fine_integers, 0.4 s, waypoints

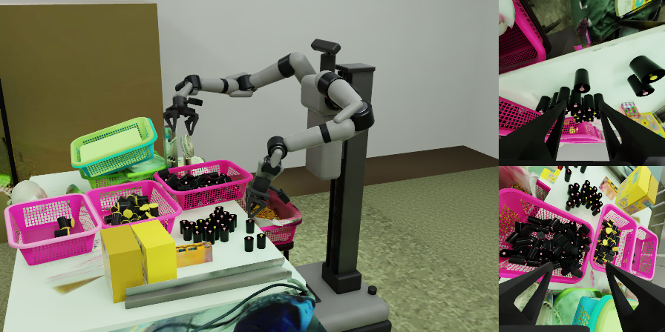R 566 -71 274, 9 58 -81, 85 38 37, 83. L 427 315 78, 35 -8 -93, 26 97 1, 52. Camera 954 1765 807, -32 -88 -34, -94 34 0
56589,-7088,27441,-14022,-24108,-8501,8267,42700,31500,7756,3692,27549,-474,5202

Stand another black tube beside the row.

56586,-7085,27443,-14025,-24108,-8502,8364,42474,31534,3188,3571,27705,-597,5133
